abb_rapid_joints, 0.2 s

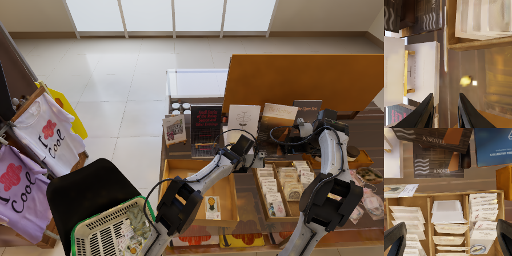R joints -27 120 117 -68 -10 -23, 439 -421 178, 37 1 -93, -4 -100 -2, 93. L joints -45 137 119 -33 0 54, 440 -206 104, 46 -45 -77, -86 1 -52, 28. Camera -51 53 876, 67 -4 -74, -4 -100 2
T_ROB_R: MoveAbsJ [-27.0,119.7,117.2,-68.0,-10.1,-23.0], vmax, fine, tool0;
T_ROB_R: g_MoveTo 93.4;
T_ROB_L: MoveAbsJ [-44.7,136.9,119.1,-32.7,-0.4,53.6], vmax, fine, tool0;
T_ROB_L: g_MoveTo 28.0;

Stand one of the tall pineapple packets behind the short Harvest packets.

T_ROB_R: g_MoveTo 94.1;
T_ROB_L: MoveAbsJ [-44.8,139.4,120.5,-28.2,2.1,54.7], vmax, fine, tool0;
T_ROB_L: g_MoveTo 28.2;
